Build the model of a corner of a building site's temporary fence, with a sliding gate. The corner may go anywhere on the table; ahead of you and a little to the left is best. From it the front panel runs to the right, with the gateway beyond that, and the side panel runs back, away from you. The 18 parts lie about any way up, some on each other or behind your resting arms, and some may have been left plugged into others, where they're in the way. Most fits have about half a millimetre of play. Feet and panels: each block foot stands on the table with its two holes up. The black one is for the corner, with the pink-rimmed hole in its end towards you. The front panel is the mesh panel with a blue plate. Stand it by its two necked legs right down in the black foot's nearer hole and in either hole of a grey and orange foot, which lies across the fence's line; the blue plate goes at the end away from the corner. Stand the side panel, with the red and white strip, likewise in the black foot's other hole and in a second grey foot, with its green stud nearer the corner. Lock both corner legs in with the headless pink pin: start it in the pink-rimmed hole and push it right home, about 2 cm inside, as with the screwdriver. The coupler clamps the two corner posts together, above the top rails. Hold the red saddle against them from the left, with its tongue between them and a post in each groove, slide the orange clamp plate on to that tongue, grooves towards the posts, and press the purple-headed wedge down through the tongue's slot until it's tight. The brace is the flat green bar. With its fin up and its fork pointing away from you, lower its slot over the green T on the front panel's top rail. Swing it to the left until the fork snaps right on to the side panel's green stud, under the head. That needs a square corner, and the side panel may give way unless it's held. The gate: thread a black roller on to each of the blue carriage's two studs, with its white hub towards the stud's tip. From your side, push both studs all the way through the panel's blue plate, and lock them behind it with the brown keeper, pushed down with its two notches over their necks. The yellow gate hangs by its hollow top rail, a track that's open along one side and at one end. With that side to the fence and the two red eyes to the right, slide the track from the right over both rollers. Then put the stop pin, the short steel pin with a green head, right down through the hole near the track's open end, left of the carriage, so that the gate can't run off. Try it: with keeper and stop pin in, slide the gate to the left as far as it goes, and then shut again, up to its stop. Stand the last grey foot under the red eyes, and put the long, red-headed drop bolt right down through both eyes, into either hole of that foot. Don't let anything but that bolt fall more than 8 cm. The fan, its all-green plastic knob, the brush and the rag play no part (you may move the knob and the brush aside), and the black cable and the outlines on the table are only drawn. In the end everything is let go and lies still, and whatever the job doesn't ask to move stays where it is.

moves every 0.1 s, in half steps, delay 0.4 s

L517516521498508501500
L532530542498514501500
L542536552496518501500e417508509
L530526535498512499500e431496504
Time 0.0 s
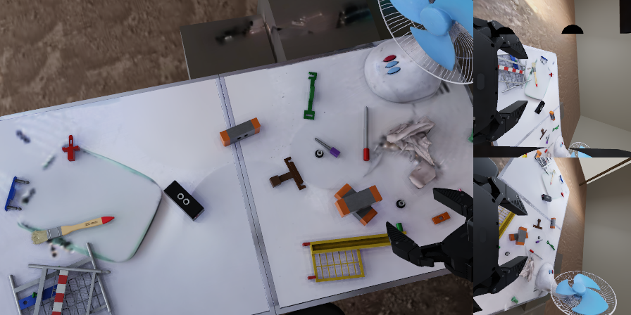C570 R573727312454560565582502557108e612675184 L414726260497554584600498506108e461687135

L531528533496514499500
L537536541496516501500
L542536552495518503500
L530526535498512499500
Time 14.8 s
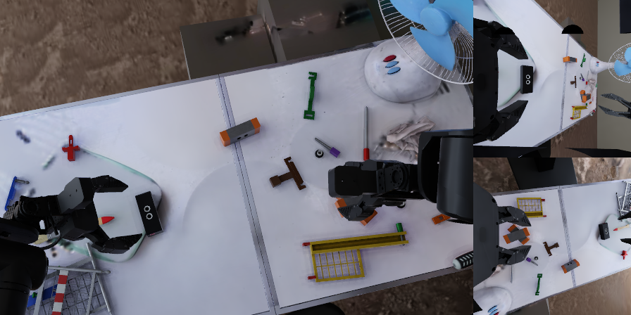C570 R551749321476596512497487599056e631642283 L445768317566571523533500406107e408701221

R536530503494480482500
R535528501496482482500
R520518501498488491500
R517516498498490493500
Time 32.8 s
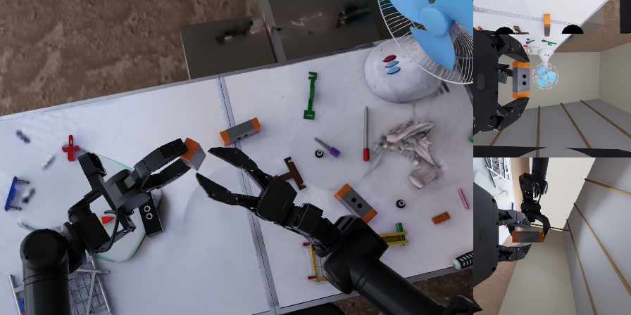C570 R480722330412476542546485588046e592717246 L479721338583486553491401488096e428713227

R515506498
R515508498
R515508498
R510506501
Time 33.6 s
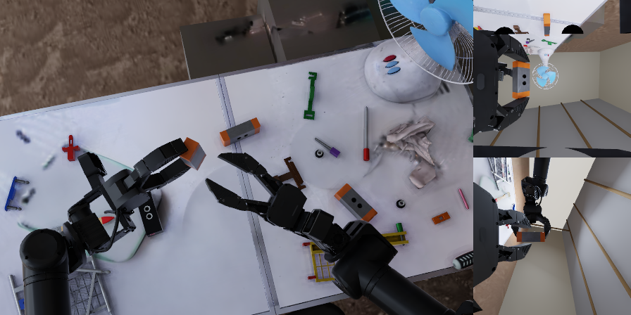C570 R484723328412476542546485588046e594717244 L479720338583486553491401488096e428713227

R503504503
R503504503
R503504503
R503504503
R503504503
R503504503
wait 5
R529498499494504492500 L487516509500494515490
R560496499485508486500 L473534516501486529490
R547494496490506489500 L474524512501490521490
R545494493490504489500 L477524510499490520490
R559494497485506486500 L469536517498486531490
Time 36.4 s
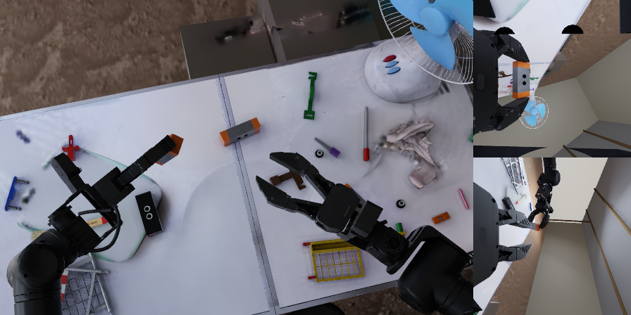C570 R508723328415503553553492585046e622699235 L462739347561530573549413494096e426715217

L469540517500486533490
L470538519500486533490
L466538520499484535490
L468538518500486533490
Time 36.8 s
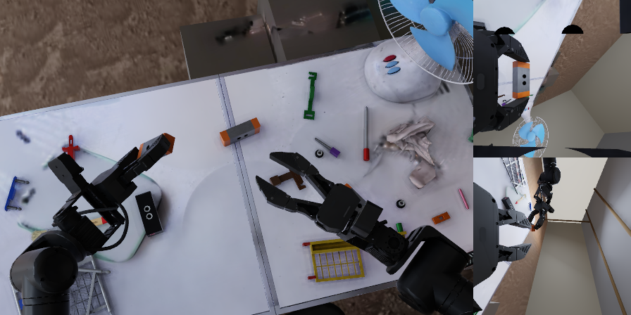C570 R508722328415503553553492585046e622699235 L454748351543543579570429501096e427716215

L471536517500486533490
L469538517500486533490
L468538520501486533490
L463542521501484535490
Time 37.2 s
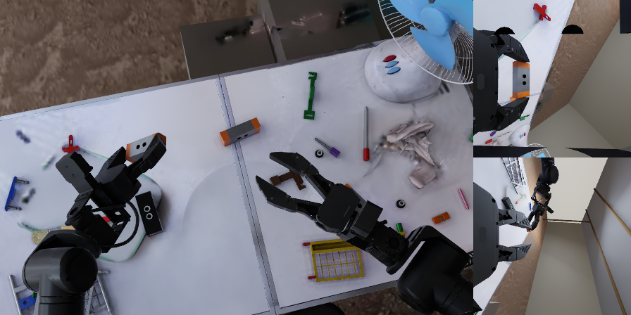C570 R508722328415503553553492585046e622699235 L447756354522552582585448510096e429717216

L480526511499490520490
L485522510499492518490
L471522515500490525490
L478526513500490523490
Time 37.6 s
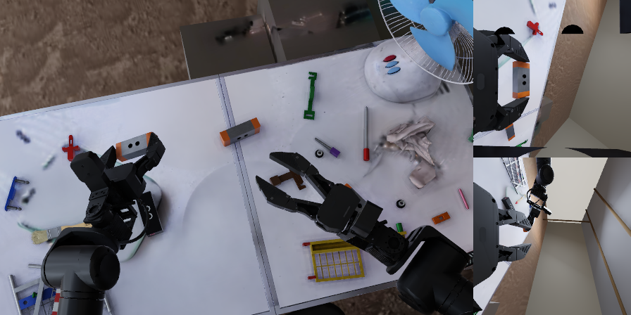C570 R508722328415503553553492585046e622699235 L439764358500554584593470519096e432718218

L485514509500494515490
L488510507499494510490e494494513
L483508508501494513490e493492517
L483510508500496515490
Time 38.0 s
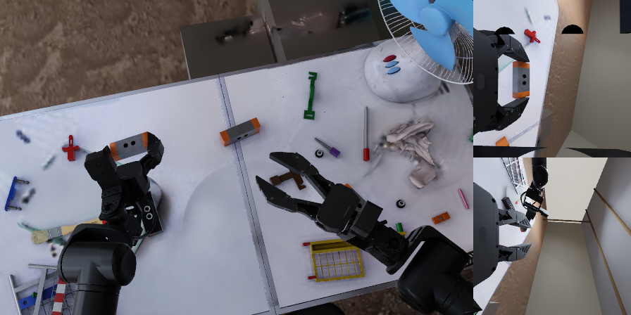C570 R508722328415503553553492585046e622699235 L435769360486554583595484526096e435718221

L486510505499496512490
L490506506500496508490
L490504506502496509490
L486506505502496509490
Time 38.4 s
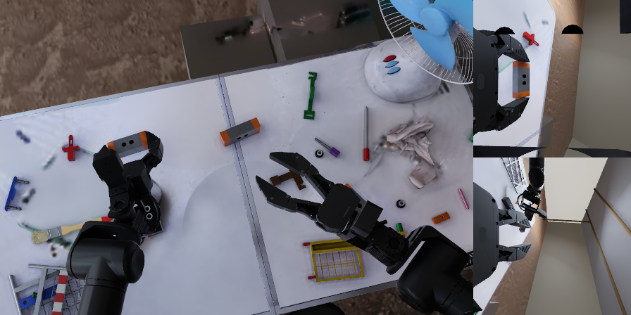C570 R508722328415503553553492585046e622699235 L433771362479552583595491530096e436717223

L488506505500496508490e492492514
L490502506500498506490e488490513
L493498504
L494498500
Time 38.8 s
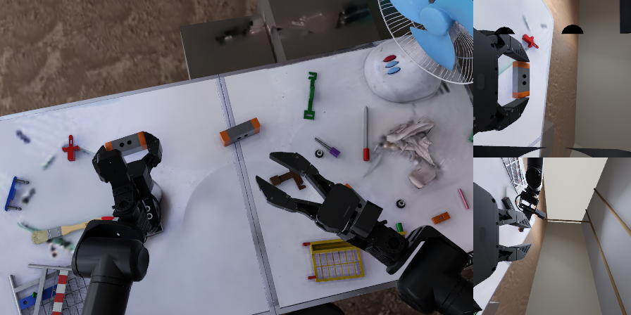C570 R508722328415503553553492585046e622699235 L431773362474551582595497532096e437717225

L496498501
L496498501
L496498501
L496498501
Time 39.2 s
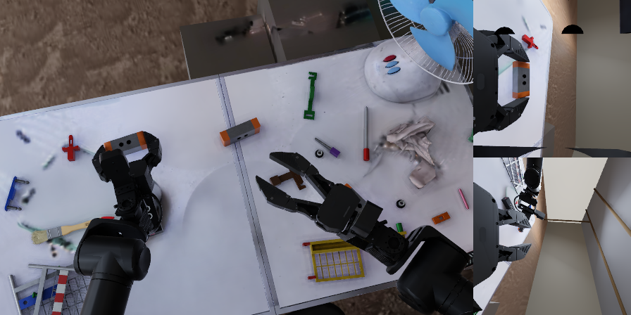C570 R508722328415503553553492585046e622699235 L431774363472551582594499533096e436716227

L496498501
L496498501
L496498501
L496498501
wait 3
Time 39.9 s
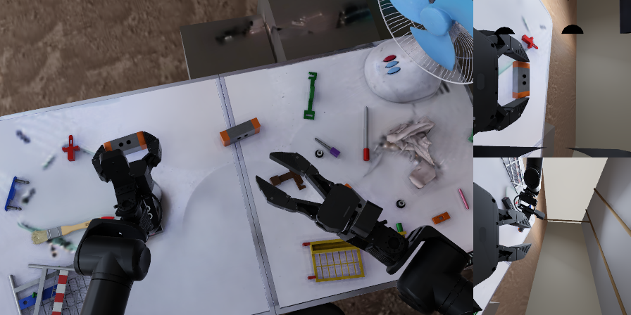C570 R508722328415503553553492585046e622699235 L430774363472550582594499533096e436716227

hold
L501506498
L501510496502500501490
L503514497
L507516496502502499490
L505514495
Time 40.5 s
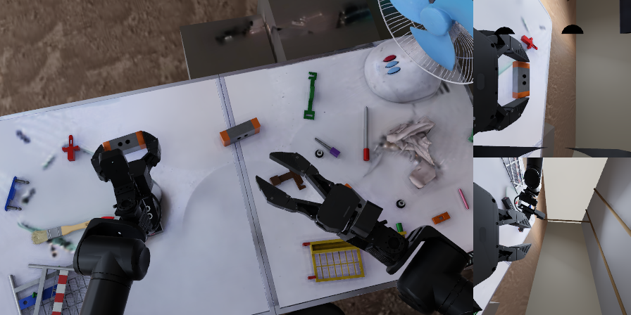C570 R508722328415503553553492585046e622699235 L430774363472550582594500533096e436716227

L505514495
L507514498
L506508500e493496504
L504504499e491496504
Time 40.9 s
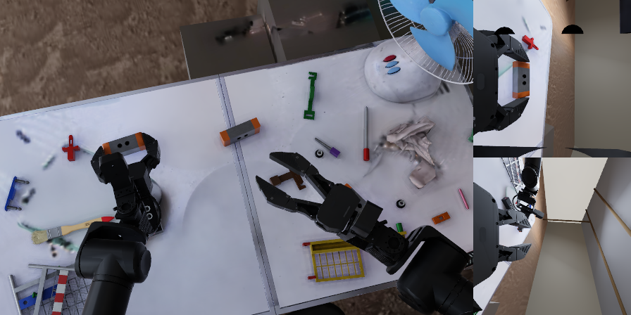C570 R508722328415503553553492585046e622699235 L429776362472548583594500533096e436716227

L502504499
L502502499
hold
L502504499
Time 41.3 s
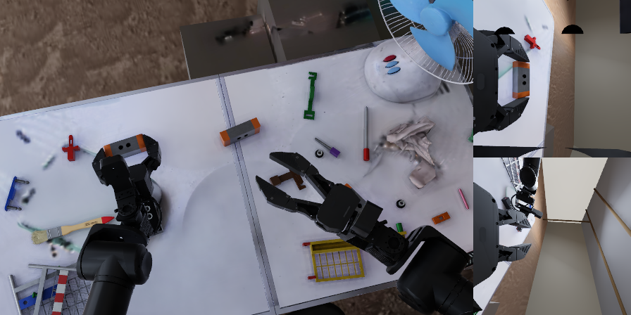C570 R508722328415503553553492585046e622699235 L430777362472548583594499533096e436716227

L502504499
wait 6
L502502499500500500514
L502502499500500500512
L502502499500500500511
L501502498500500500506
hold
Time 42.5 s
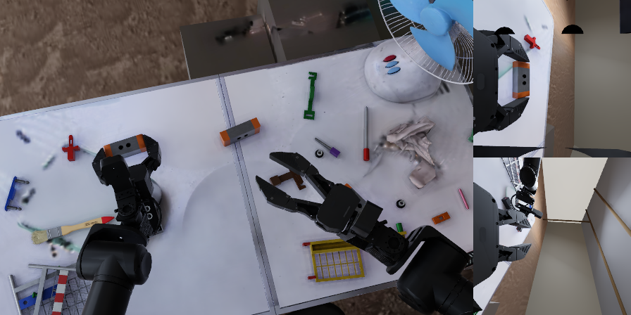C570 R508722328415503553553492585046e622699235 L430777362472548583595499533096e436716227

hold
hold
hold
hold
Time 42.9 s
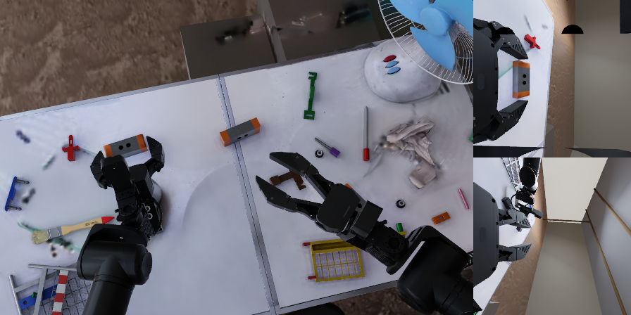C570 R508722328415503553553492585046e622699235 L430777362472548583595499533107e436716227

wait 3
R495524519491508494540 L507484483
R490548539482516489540 L511468466
R486536536486514492540 L513470468
R484534537486514490534 L506468469500504500500
R484544545483518487522 L498466462498506499500
R484532537486514490513 L492470467
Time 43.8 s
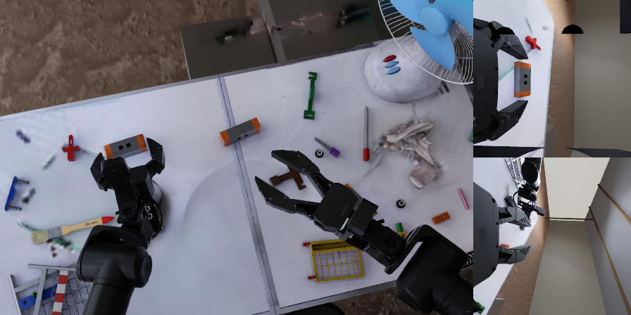C570 R508727331418508556556494583064e621700236 L430776360472548583595499533107e434716225

R485526533487512493505 L475478471496512499500
R488532536486512492500 L453484465490520499500
R486534538486514492500 L427478464489522501500
R486542544485516488500e444534523 L461480482496514501500
